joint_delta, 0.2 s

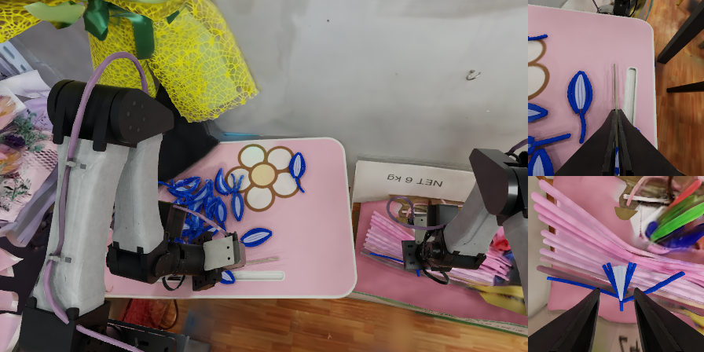R joints 4 182 75 29 -1 -6, 319 -251 112, 20 4 -98, 17 -98 0, 44. L joints -2 155 20 62 41 62, 185 154 314, 20 -67 -71, -95 -31 3, 2. Camera 61 -2 1030, 41 17 -89, 19 -98 -10

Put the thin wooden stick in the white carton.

R502319372459504524494 L418291450479470337498
